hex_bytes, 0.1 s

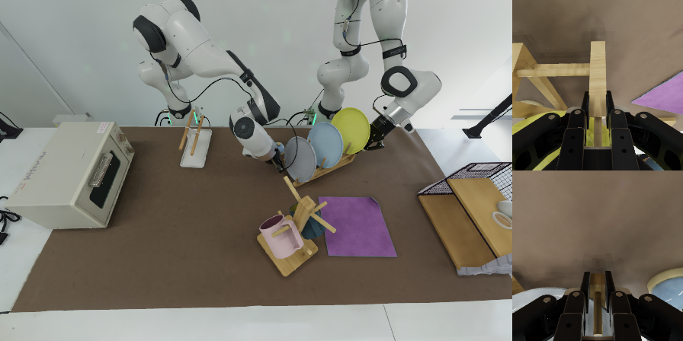R 127 761 578, 43 87 23, -44 -2 90, 18. L 439 687 615, -53 82 -22, 41 2 -91, 19. Camera 792, 2 81 59, 100 -3 0

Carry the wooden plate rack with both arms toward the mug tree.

80D7FE813803802807FEE8087FF812800800800FFF
